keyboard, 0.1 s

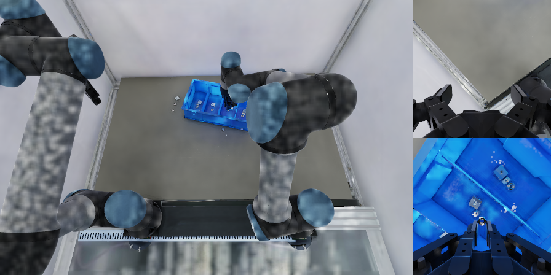R 69 898 670, 0 100 0, 41 0 -91, 13. L -396 552 465, 2 100 1, 77 -1 -64, 85. Camera 967, -3 88 48, 100 4 0

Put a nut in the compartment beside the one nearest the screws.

R> f5 e3 x13
